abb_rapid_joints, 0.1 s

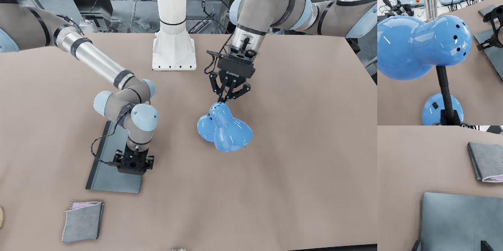R joints 39 -37 58 -80 87 64, 688 -189 27, 36 -33 -87, -15 -94 29, 87. L joints -41 -122 -114 -94 -102 -40, 517 154 261, 38 -19 -91, -44 -90 0, 13. Camera 803 6 704, -42 7 -91, 6 100 5
T_ROB_R: MoveAbsJ [38.8,-36.9,58.0,-79.9,87.1,64.4], vmax, fine, tool0;
T_ROB_R: g_MoveTo 87.1;
T_ROB_L: MoveAbsJ [-40.7,-121.9,-114.0,-94.1,-101.8,-40.5], vmax, fine, tool0;
T_ROB_L: g_MoveTo 13.4;

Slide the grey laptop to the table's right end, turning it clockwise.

T_ROB_R: MoveAbsJ [39.4,-38.3,59.5,-81.2,88.5,64.9], vmax, fine, tool0;
T_ROB_R: g_MoveTo 87.6;
T_ROB_L: MoveAbsJ [-40.3,-123.1,-112.9,-94.0,-101.6,-40.6], vmax, fine, tool0;
T_ROB_L: g_MoveTo 0.0;
